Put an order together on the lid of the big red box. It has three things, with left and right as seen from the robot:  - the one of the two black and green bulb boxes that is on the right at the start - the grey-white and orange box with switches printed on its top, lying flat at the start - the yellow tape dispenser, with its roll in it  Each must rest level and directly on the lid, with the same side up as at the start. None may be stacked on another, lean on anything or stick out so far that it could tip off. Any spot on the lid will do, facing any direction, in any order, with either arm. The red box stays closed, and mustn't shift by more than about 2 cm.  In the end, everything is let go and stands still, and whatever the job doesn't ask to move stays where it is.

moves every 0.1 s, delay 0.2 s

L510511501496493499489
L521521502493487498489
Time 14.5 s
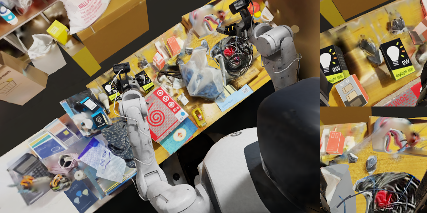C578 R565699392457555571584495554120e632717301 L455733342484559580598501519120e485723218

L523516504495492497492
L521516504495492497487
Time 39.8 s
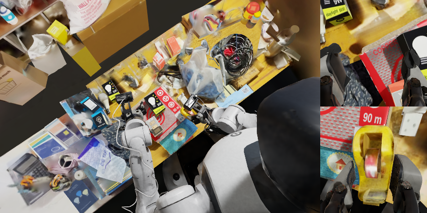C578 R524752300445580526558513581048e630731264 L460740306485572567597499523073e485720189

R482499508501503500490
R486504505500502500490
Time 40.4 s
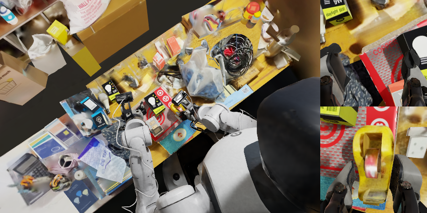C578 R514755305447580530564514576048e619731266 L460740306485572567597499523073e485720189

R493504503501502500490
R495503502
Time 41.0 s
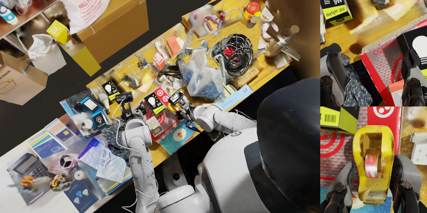C578 R511758306448579532566514574048e617731267 L460740306485572567597499523073e485720189

R501504500
R502504499
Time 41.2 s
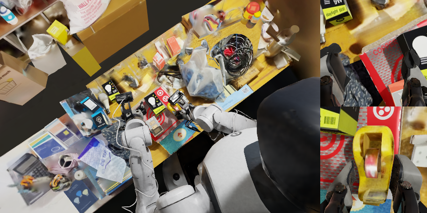C578 R510758306448579532566514574047e617731267 L460740306485572567597499523073e485720189

R502504499
R502504499
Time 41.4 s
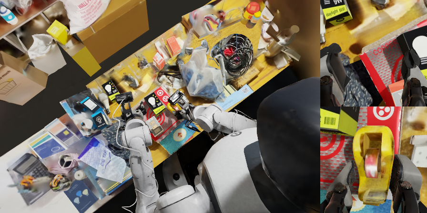C578 R510758306448579532566514574047e617731267 L460740306485572567597499523073e485720189

R502504499
R502504499
R502504499
R502504499
R502504499499500500525
R502504500499500500525
R502503500500500499518
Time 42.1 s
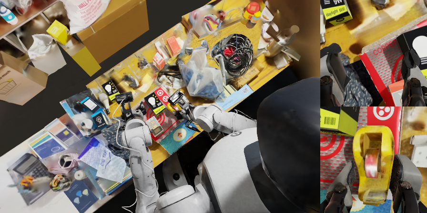C578 R510758306447579532566514574052e617731267 L460740306485572567597499523073e485720189

hold
hold
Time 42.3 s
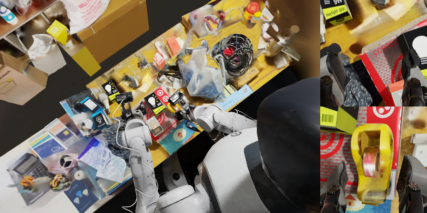C578 R511759306448579532566514574071e617731267 L460740306485572567597499523073e485720189

hold
hold
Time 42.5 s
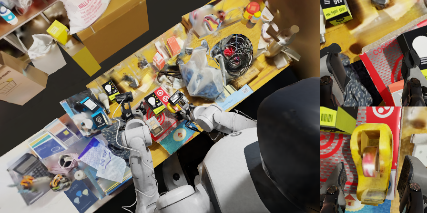C578 R511759306448579532566514574071e618731267 L460740306485572567597499523073e485720189

R501478499502498502500
R502456498505496504500
R507448490506496506500
R515453480505496505500
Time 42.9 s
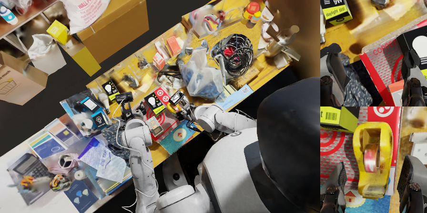C578 R512751305446577533564513576071e618731268 L460740306485572567597499523073e485720189

R510474484503497503500
R502492494
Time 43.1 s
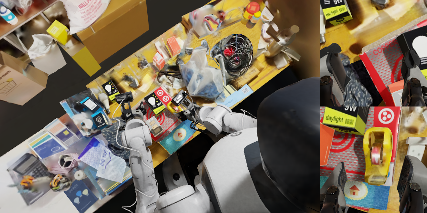C578 R515741302442574534561512578071e620731269 L460740306485572567597499523073e485720189

hold
hold
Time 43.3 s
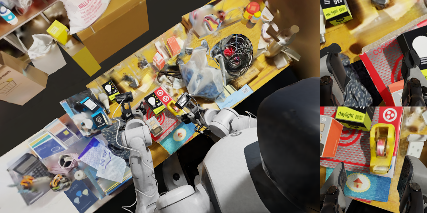C578 R515739300441573534560512579071e621731269 L460740306485572567597499523073e485720189

hold
hold
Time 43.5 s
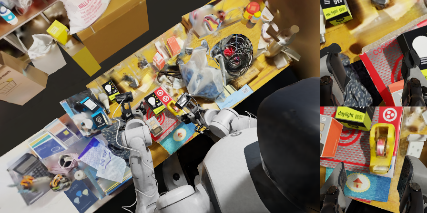C578 R515739300441573534560512579071e621731269 L460740306485572567597499523073e485720189

hold
hold
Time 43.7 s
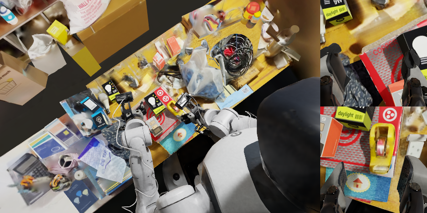C578 R515739300441573534560512579071e622731269 L460740306485572567597499523073e485720189

hold
hold
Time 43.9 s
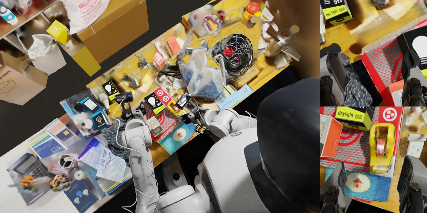C578 R515739300441573534560512579071e622731269 L460740306485572567597499523073e485720189

hold
hold
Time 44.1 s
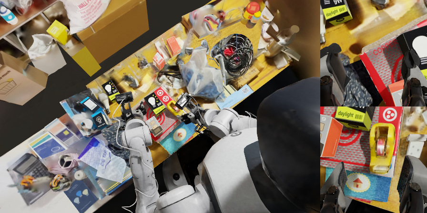C578 R515739300441573534560512579071e622731269 L460740306485572567597499523073e485720189

hold
hold
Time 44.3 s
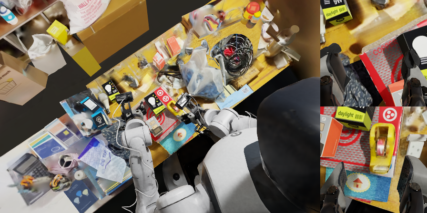C578 R515739300441573534560512579071e622731269 L460740306485572567597499523073e485720189

hold
hold
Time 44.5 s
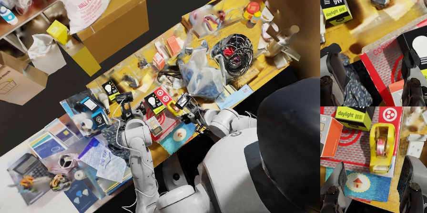C578 R515739300441573534560512579071e622731269 L460740306485572567597499523073e485720189

done
